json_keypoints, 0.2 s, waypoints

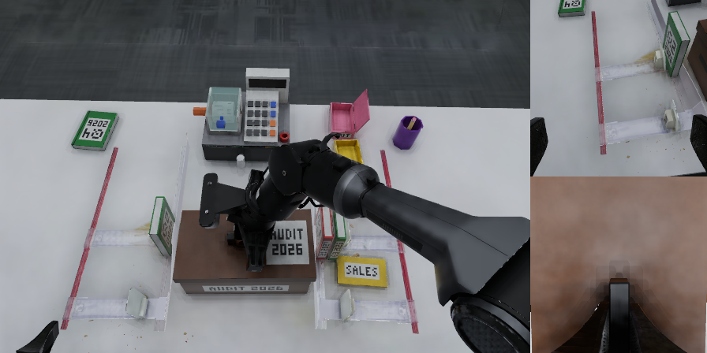R 257 -4 124, -4 28 -96, 100 0 -4, 12. L 101 275 215, 78 -4 -62, -12 -99 -8, 100. Camera 13 -38 692, 54 0 -84, 0 -100 0
{"right": {"points": [261.7, -37.5, 239.7, 240.6, -4.4, 125.1, 273.0, -4.4, 123.7]}, "left": {"points": [7.4, 280.0, 289.8, 94.1, 215.9, 210.1, 107.9, 334.3, 219.6]}}

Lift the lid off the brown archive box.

{"right": {"points": [258.9, -64.8, 315.6, 254.5, -25.2, 201.9, 274.9, -26.2, 202.6]}}
